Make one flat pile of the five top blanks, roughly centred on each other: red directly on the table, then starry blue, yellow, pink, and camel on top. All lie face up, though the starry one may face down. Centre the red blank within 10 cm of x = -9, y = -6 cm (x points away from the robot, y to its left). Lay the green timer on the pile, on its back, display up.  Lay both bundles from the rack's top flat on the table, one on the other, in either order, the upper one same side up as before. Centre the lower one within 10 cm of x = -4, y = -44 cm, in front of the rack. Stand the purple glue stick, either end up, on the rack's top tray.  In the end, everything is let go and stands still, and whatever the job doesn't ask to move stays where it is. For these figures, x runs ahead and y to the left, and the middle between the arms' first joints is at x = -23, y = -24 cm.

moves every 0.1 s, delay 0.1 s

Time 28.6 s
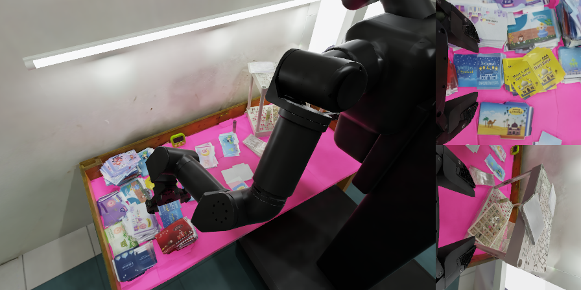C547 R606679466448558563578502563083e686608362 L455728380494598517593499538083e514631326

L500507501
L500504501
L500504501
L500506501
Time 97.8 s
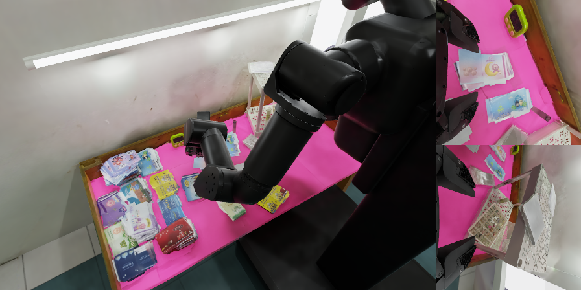C547 R606679466448558563578502563083e686608362 L488722442504587548600497498082e512634341

L497505505
L497506504
L497505504
L499503503
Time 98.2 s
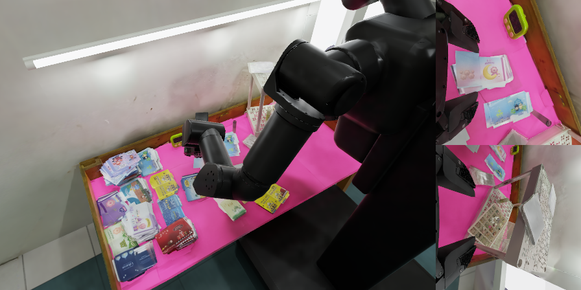C547 R606679466448558563578502563083e686608362 L486724443504587548600497498082e511634343

L500500502
L501500502
hold
hold
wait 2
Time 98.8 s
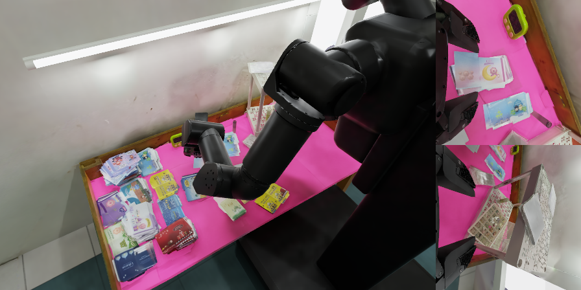C547 R606679466448558563578502563083e686608362 L486725444504587548600497498082e511634344

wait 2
L500503501
L500506502501499500500
L501507502
L500507501
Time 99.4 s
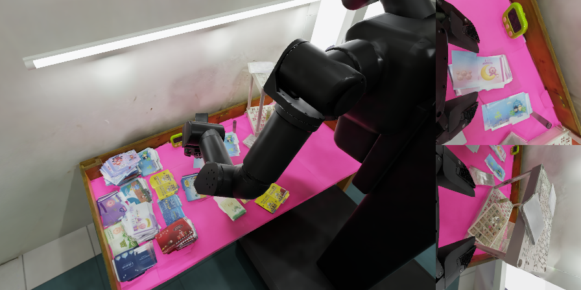C547 R606679466448558563578502563083e686608362 L486726445504587549600497498082e512635345

L499507501
L500505502
L500506501
L500507500
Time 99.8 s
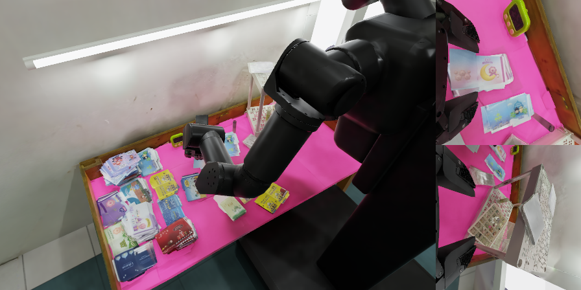C547 R606679466448558563578502563083e686608362 L486729445504587549600497498082e513635346

L499505499
L500502500
L499501500
hold
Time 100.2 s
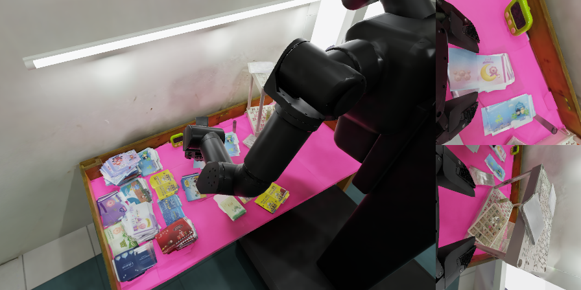C547 R606679466448558563578502563083e686608362 L486730445504587549600497498082e513635347

hold
hold
hold
L500500500501500500484
L500500500501500500484
